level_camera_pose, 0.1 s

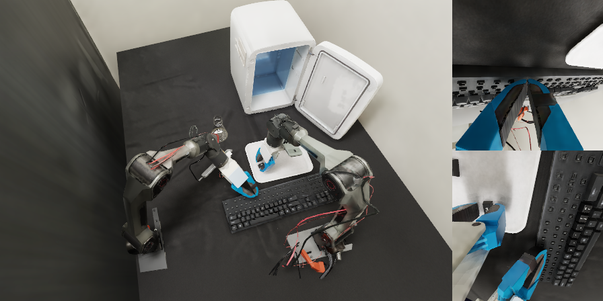R 135 932 442, 0 100 -1, 38 -1 -92, 30. L 95 924 310, 57 73 -38, 72 -22 65, 0. Camera 955, -1 88 48, 100 2 0
R534733361500600499538499408030 L524731328557573462572478565000

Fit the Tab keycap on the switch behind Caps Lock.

R534733360500600499538499408031 L523736327554575462573481565000
